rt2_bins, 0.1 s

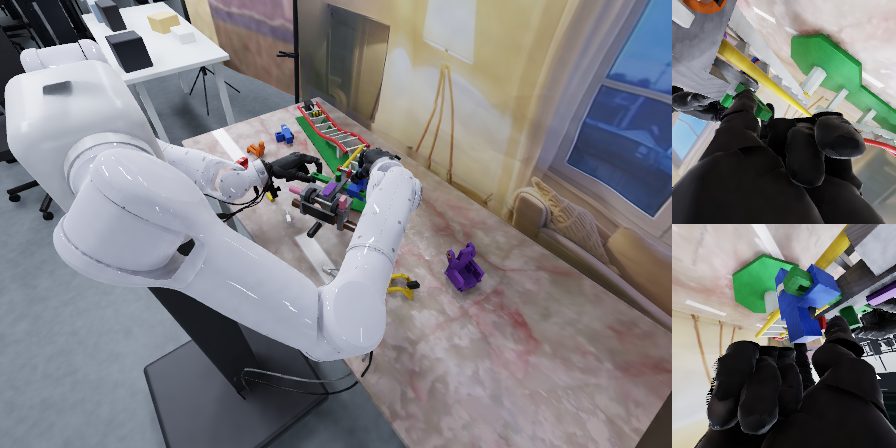R 496 -31 209, -34 69 -64, -91 -41 4, 32, tips -18 -129 180, -15 -174 184, -18 -134 104, -4 -136 98, 14 -135 95. L 422 66 169, 42 -91 0, 91 42 2, 15, tips 15 142 191, 13 167 180, 1 131 108, 14 131 99, 30 132 94. Camera 39 -550 773, 39 54 -75, 81 -59 0

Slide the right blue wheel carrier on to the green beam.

0 128 128 129 128 128 128 162 128 128 128 128 128 128 128 128 128 128 128 128 128 128 128 128 128 128 128 128 128 255 128 128 128 128 128 128 128 128 128 128 128 128 128 128 128
